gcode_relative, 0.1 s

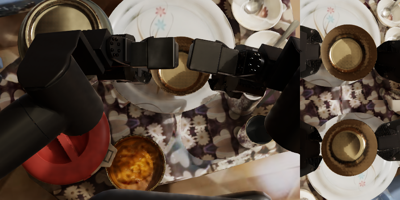R 375 -148 101, 28 22 -93, 92 -34 20, 0. L 414 -8 98, 12 -39 -91, -97 15 -19, 0. Camera 154 23 951, 22 -3 -98, -16 -99 0

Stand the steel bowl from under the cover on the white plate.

T1 G91 G1 X19.8 Y-8.8 Z-3.3 A-1.0 B0.2 C2.7 S0.0
T2 G91 G1 X14.0 Y-7.8 Z-4.4 A-0.9 B0.0 C2.5 S0.0
